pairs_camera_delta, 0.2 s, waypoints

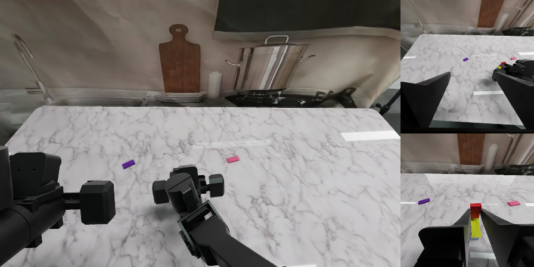R -38 123 606, -12 -37 92, 99 -10 9, 17. L -230 101 381, -1 -10 99, 100 -2 1, 85. Camera 621, 0 -68 -73

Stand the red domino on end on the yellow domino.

R: position x=+1 y=+1 z=+1 rotation rx=-0.4 ry=-0.1 rz=+0.4 grip=-3 | L: position x=+0 y=+0 z=+0 rotation rx=+0.0 ry=+0.0 rz=+0.1
